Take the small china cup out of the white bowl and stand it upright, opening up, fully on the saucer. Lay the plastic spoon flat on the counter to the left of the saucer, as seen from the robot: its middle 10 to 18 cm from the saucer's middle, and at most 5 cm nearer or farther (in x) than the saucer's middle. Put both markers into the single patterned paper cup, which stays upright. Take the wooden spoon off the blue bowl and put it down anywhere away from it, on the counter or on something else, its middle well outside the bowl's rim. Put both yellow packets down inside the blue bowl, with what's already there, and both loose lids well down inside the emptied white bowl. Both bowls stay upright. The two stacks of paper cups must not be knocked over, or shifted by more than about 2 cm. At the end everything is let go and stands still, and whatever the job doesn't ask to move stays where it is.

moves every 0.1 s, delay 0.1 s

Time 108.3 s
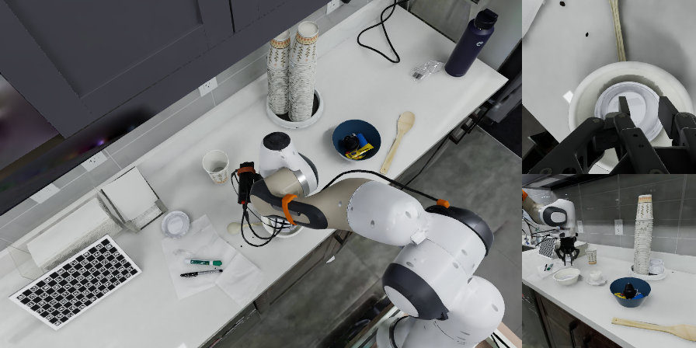C564 R495782357495599487499513599033e571663288

R463506492510491495500
R466507495509493495500
R470508498508494496500
R479508504506497496500
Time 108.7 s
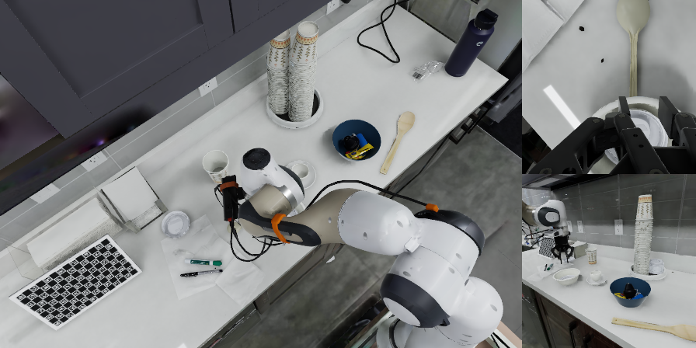C564 R485782351497600494488505599033e568663286

R482507506505499496500
R484506507504500496500
R483506506504501497500
R483506505504501497500
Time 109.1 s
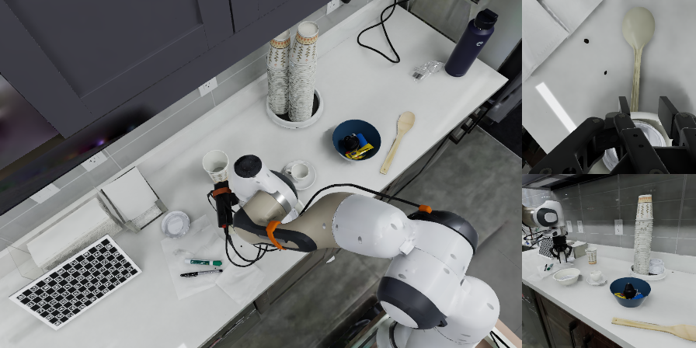C564 R480783349497600496484503599033e566664285

R484507504504501497500
R485507505503501496500
R485506505503501496500
R486506506503502496500
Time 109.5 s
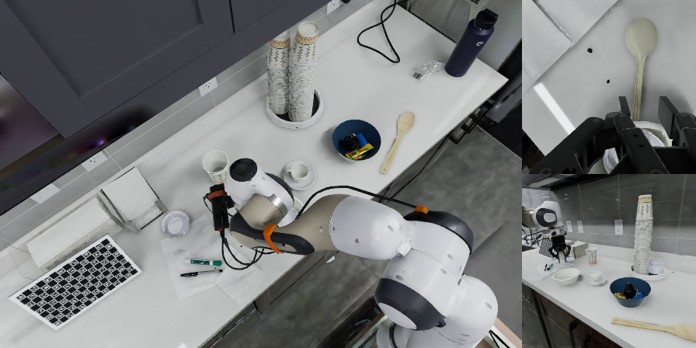C564 R477783348497600497483502599033e565664285

R489506507503502496500
R492506508503502496500
R494506508503502496500
R494506509503502496500
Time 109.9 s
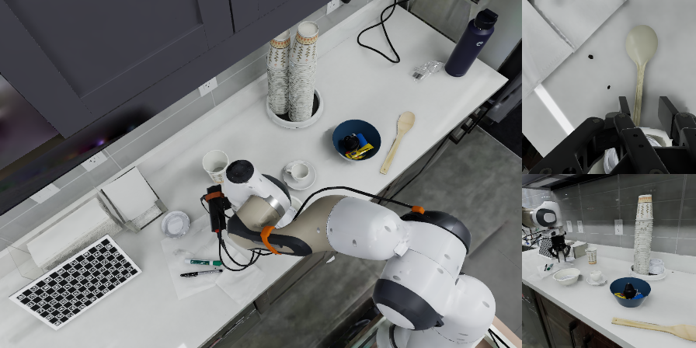C564 R476783347497600498483502599033e564665286

R494506508502502496500
R495506507502502497500
R497504505
R500502503
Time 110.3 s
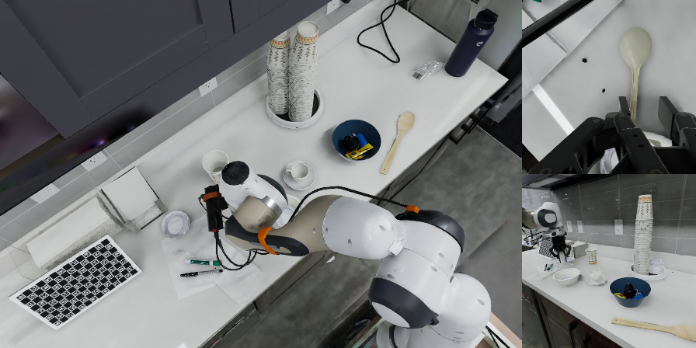C564 R474784349499600500485500599033e563666286

R502499502
R503497500
R503497499
R502498498
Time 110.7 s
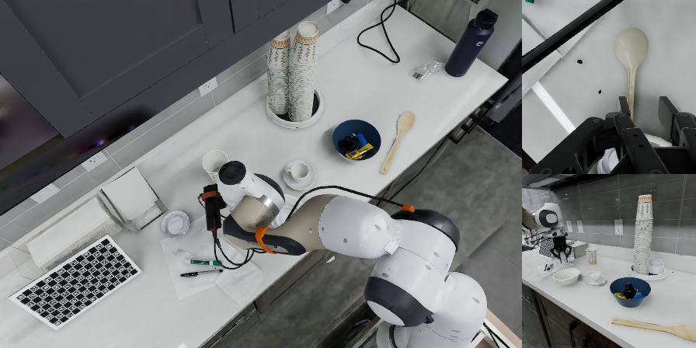C564 R474785350500600500485500599033e561667287

R502499498
R502499498
R502499498
R502499498
R502499498
R502499498
R502499498
R502499498
R502499498
R502500499
hold
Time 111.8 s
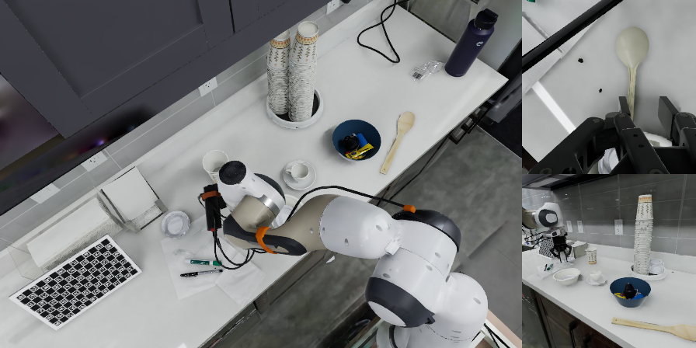C564 R474784350500600500485500599033e561666287

hold
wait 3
R499515503500498500500
R499530505
R498530505
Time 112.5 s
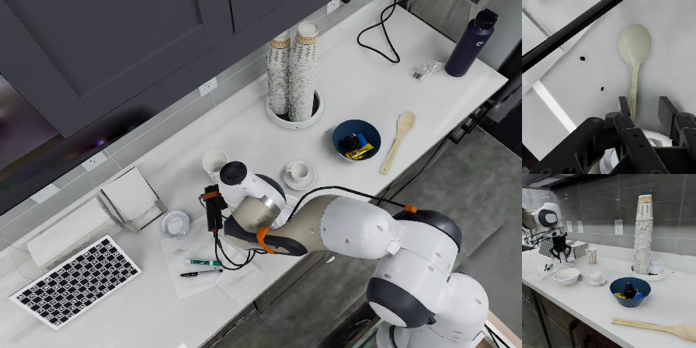C564 R475786349501600500485500599033e561667287

R494540506500496501500
R491545505500496501500
R490545505500496502500
R491543505500497502500
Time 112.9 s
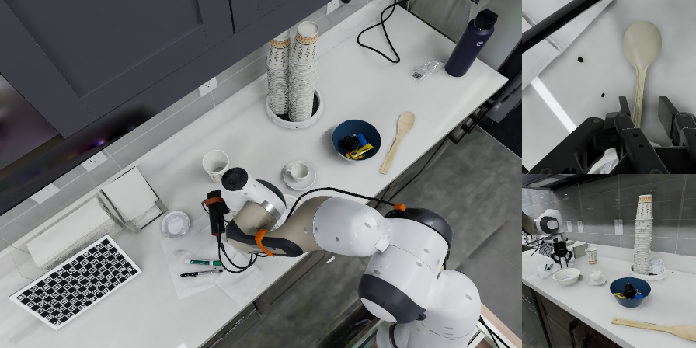C564 R476794349502600500483500599033e558669289

R491534504
R492526504
R492516504
R492510504
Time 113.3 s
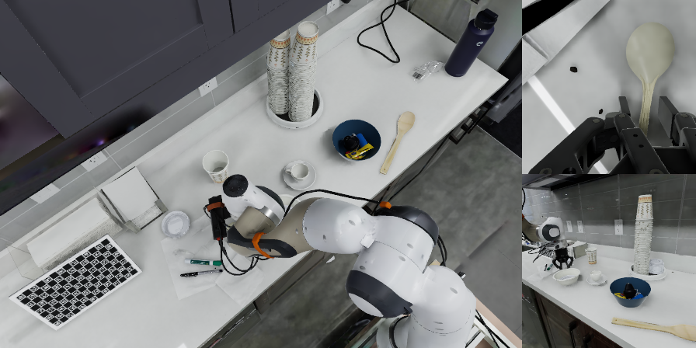C564 R476803349502600500482500598033e554672291

R492506504
R492506503
R493506503499500502468
R494505502499500501468
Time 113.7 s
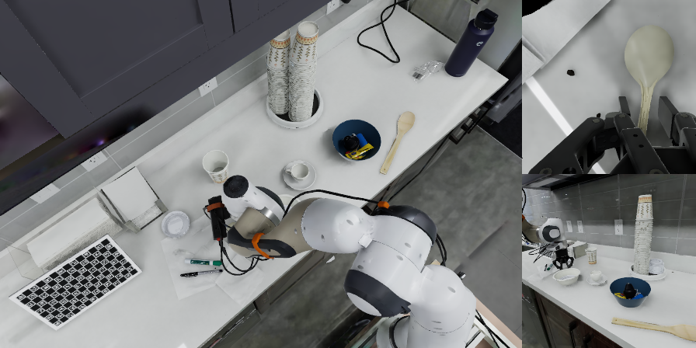C564 R475804350501600501481500598031e554673291

R495503502499500501471
R496503501500500501481
R498503500500500500485
R498503499500500500485
